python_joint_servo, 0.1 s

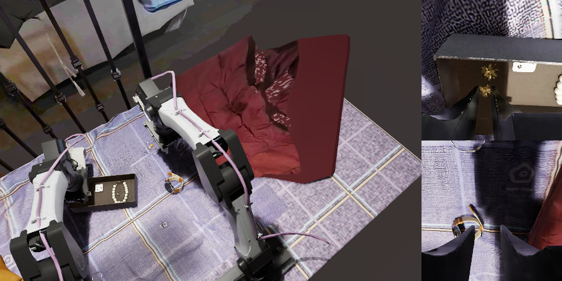R joints -1 120 102 -58 0 -1, 429 -220 114, 25 0 -97, -1 -100 0, 30. L joints -15 141 117 -52 2 12, 483 78 25, 24 -10 -97, -46 -89 -2, 15. Camera -37 -30 958, 41 -31 -86, -60 -80 0
right.servo_j([-0.022, 2.090, 1.779, -1.010, -0.005, -0.017])
right.gripper.move(0.030)
left.servo_j([-0.268, 2.456, 2.042, -0.902, 0.037, 0.202])
left.gripper.move(0.015)

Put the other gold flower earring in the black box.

right.servo_j([-0.022, 2.086, 1.788, -1.015, -0.005, -0.017])
left.gripper.move(0.001)
